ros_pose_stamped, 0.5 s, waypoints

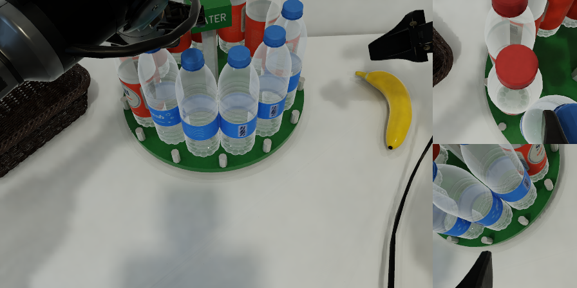R 349 -225 251, 43 52 -73, 43 -83 -34, 100. L 373 110 261, 59 10 -80, 14 -99 -2, 30. Camera -8 10 587, 54 3 -84, -1 -100 -4
right_pose: {position: {x: 0.3488, y: -0.2247, z: 0.2512}, orientation: {x: -0.917, y: -0.165, z: -0.278, w: 0.235}}
right_gripper: {position: 0.0997}
left_pose: {position: {x: 0.3729, y: 0.1103, z: 0.2611}, orientation: {x: -0.947, y: -0.065, z: -0.313, w: 0.032}}
left_gripper: {position: 0.0297}

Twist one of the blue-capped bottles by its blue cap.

right_pose: {position: {x: 0.3489, y: -0.2244, z: 0.2512}, orientation: {x: -0.916, y: -0.166, z: -0.278, w: 0.236}}
right_gripper: {position: 0.0998}
left_pose: {position: {x: 0.3689, y: 0.1144, z: 0.2531}, orientation: {x: -0.942, y: -0.076, z: -0.325, w: 0.032}}
left_gripper: {position: 0.0468}
